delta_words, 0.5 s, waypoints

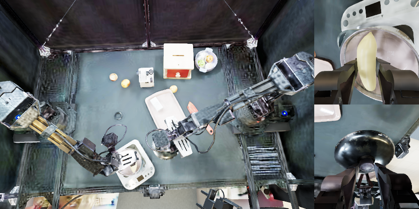R 40 776 132, -43 88 -19, 38 -2 -93, 26. L -110 872 78, 37 91 19, -87 41 -28, 21. Camera 951, 0 93 36, 100 0 0

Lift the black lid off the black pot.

R left 1 down 1 away 1 tipaway 0 close 14 L right 6 down 23 away 6 ccw 1 close 9
